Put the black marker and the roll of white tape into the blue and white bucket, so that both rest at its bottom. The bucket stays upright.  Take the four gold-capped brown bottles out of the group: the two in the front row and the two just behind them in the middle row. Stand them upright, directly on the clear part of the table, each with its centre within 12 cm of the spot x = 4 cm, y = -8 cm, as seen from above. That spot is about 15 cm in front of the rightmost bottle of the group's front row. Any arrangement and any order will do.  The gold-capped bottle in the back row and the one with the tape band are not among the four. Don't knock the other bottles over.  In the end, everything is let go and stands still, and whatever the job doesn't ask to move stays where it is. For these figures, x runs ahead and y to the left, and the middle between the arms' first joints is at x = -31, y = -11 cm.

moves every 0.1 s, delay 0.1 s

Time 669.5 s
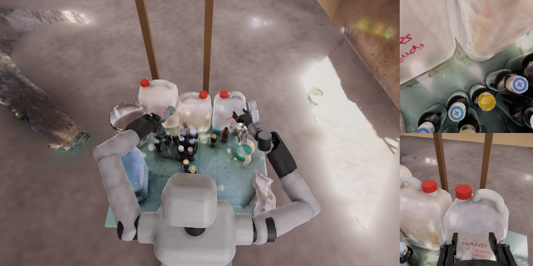C557 R555745445470535589595500532049e611745318 L452806438511597521588500452044e413705359

hold
hold
hold
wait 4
L500500500500500500460
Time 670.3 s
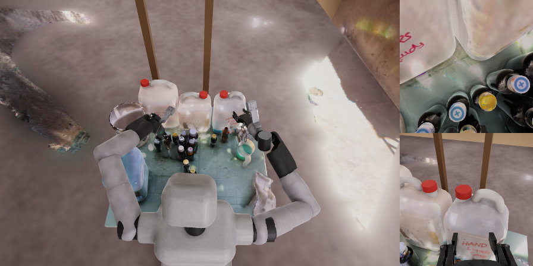C557 R555745445470535589595500532049e611745318 L452806438511597521588500452044e413706359

L500500500500500500460
L500500500500500500470
L500500500500500500472
L500500500500500500473
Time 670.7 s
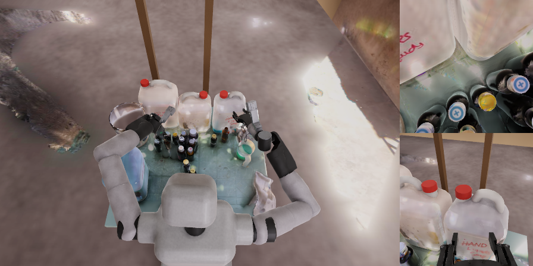C557 R555745445470535589595500532049e611745318 L452806438511597521588500452029e413705359

L500500500500500500473
L501494498
L501487496
L505478489
L509472484
L513468475
